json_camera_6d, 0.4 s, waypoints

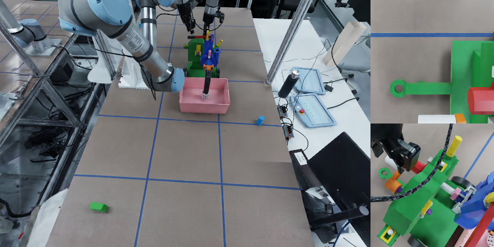R 32 -555 1138, 26 48 83, 51 66 -55, 34. L 136 -616 1365, -13 58 81, -7 81 -59, 64. Camera 1012, 0 -57 -82
{"right": {"position": [0.032, -0.555, 1.138], "rotation": [0.820, -0.568, 0.071, 0.508, 0.665, -0.547], "gripper": 0.034}, "left": {"position": [0.136, -0.616, 1.365], "rotation": [0.989, 0.130, 0.068, -0.065, 0.805, -0.589], "gripper": 0.064}}

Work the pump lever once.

{"right": {"position": [0.034, -0.542, 1.130], "rotation": [0.992, -0.108, -0.068, 0.051, 0.823, -0.565], "gripper": 0.033}, "left": {"position": [0.136, -0.616, 1.365], "rotation": [0.989, 0.130, 0.067, -0.066, 0.805, -0.590], "gripper": 0.064}}
